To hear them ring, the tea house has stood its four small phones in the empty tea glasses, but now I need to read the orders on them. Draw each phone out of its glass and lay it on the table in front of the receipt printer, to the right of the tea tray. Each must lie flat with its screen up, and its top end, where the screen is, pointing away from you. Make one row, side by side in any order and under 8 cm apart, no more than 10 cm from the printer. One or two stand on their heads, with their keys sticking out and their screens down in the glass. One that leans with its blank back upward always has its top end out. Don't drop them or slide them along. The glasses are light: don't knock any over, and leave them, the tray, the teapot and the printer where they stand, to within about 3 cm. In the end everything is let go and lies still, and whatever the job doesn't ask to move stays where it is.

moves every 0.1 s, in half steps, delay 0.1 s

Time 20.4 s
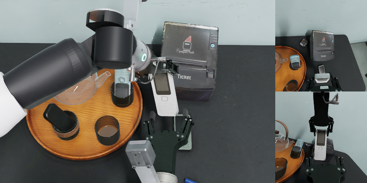C557 R515669348514498599592464487069e570667234 L512658368538585536592467481050e422609299

R500504502502500500500 L514504503498494496490e518538498
L516506500498496496490e520544496
R500500502504500498500 L520508496497496494490
Re493502491 L508504499
Re493502491
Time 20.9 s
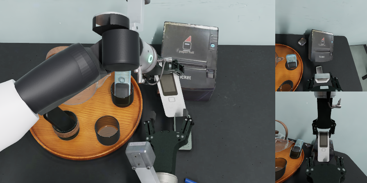C557 R516669349513496599592463486069e570667234 L515660369539585536592464486050e425614299

R502504500
hold
hold
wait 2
R503502514
R507504527500498502500
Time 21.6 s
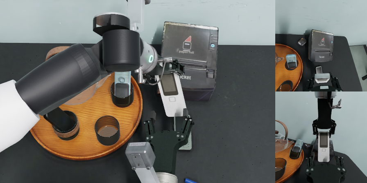C557 R516670349513496599592463486069e569667234 L515660369539584537592464486050e425615299

R510500545
R511496557 Le506520495
R507494550 Le508522495
R504492538 L504502498
R502494524
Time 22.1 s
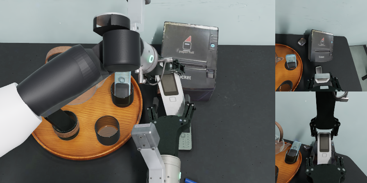C557 R518670359513496599592464487069e568666239 L516660369539584537592463486050e426617298

R501494514
R499496506502500500460
R498498504502500500460 Le504514498
R498498502500500500460 Le504512498
R498498500500500500460
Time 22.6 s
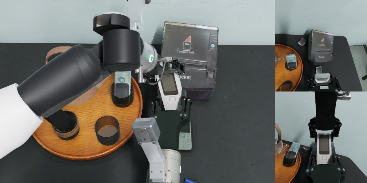C557 R518670362513495599592464486050e567666241 L515660369539584537592464486050e426618298

R498498500500500500460
R498498500500500500460
L498494496500500500521
L495488492500500500521
R502502498496500502490 L485468485500500500518
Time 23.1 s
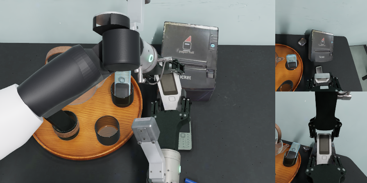C557 R518670362513495599592464486050e567666241 L515659368539585537592464486059e426618298

R504506496490500505490 L474452484
R511514493481502508490 L461454492507498507487
R519520488473504511490 L450466499511496515487
R525518488471504513490 L445500513512494517491
R527518487471504513490 L444526525512494517500
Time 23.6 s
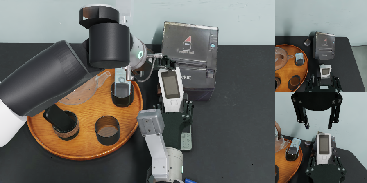C557 R520673360514512598594468491050e567666239 L507651366532585541595471486058e421615297

R523514492479502508490 L454534522509496515500
R525516492481502510490 L460540522507498513500
R533522489475504510490 L460548528507496513500
R529516491479504508490 L464544524503496510500e490496497
R531518491477504510490 L468544523503496510500e492494499
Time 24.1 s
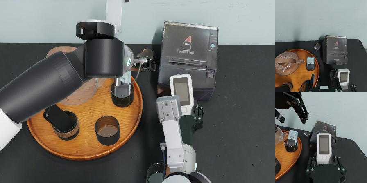C557 R526678358514534593597474495050e568667236 L496660373521585549598483488057e418616296

R539528488469504513490 L463542532507496511500
R547528489469504515490 L467546529507496511500
R547530489469504515490 L472546525505496510500
R545536490467506513490 L480540520503496510500
R541536492467506513490 L484536518503498510500
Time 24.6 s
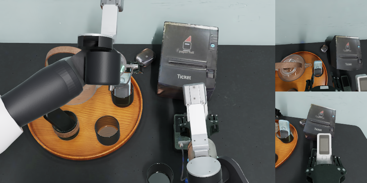C557 R536686355511560579599484498050e567667236 L489670380512583554599492490057e418617296

R536536497467506515490 L492530517505498508500
R534540497467506515490e497494534 L491528515505498508500
R526544498469504515490e524486546 L497520508503498506500e511494505
R530546501471504511490 L499514506502498504500e509492505
R526550504476504506490 L498502504
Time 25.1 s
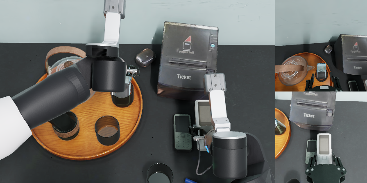C557 R542698352503583556600498498050e566666243 L487677384506582557600498492057e421618296

R518550504482504504490e531482533 L498500502
R506546501488502503490e540484520
R512538503
R506524501
R504514498
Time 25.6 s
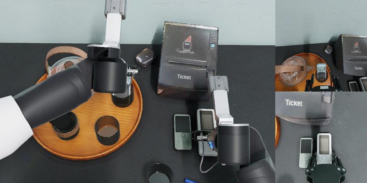C557 R545709353502588547600500496050e573662249 L487677384505582557600499492057e421618297

R502506500e529488505
Re527488506
R508502499500500498514
R504500500500500500509
R504496498500500500507e525488506
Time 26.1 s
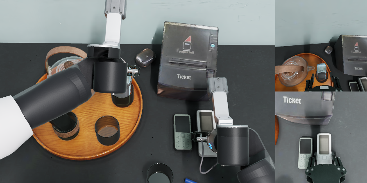C557 R545710353502588547600500496055e576661250 L487677384505582557600499492057e421617297

R502490496e529486509
R508472497 Le500488504
R502464496 Le500486504
R500472498
R498480496e527482511
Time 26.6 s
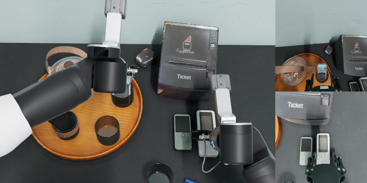C557 R545704352502588547600500496059e580659251 L487677384505582558600499492057e421616297

R499482494e538478515
R510478499
R504482500
R500484498e525482512
R502488500e532476515
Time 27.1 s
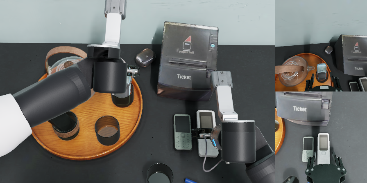C557 R544700351501588547600501496059e584656253 L487677384505582557600499492057e421616297

R508488501
R504488498
R500490498
R502494500e521482510
Re521482510
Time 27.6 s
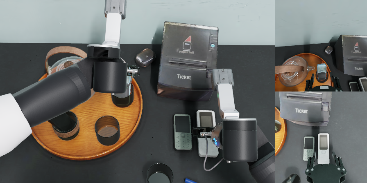C557 R544698350501588547600501496059e588653255 L487677384505582557600499492057e421616297

R506498503
hold
hold
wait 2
L503512510498500500493
L504524520498500500493
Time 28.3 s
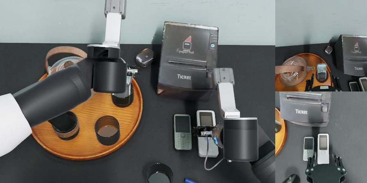C557 R545697351502588547600500496059e590651256 L487678384505582557600499492055e422616297

R500498498500504502500 L503542532500500502495
R498494498501506506500e519482506 L504556538
R496486498501512512500e521482506 L503552528
R502476502501518514500 L502538520
R496472502502520518500 L501524512
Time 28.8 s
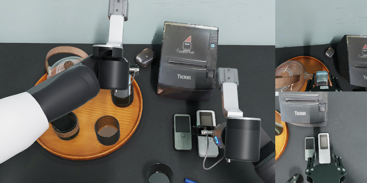C557 R544695350499588547599508487059e593649256 L488688393505582557600499492050e429618299

R490472503502522522500 L501516506
R484474504502522522511e506494501 L500508502498500502460
R482472504502522520512e511488507 L500506500498500502460
R487468507502520518508 L502504498500500500460
R483466508502520520500 L500504498500500500460
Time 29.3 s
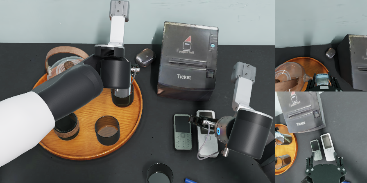C557 R541690351492587548592525470069e593649256 L488689394505582557600499493044e431618299

R479464510502522522500 L500492500500502500460
R473468509502522522500e503488514 L500482504
R473468509502522520500e510482519 L501454514
R479466512502518516500 L502432522
R485476509501512512500 L502444520
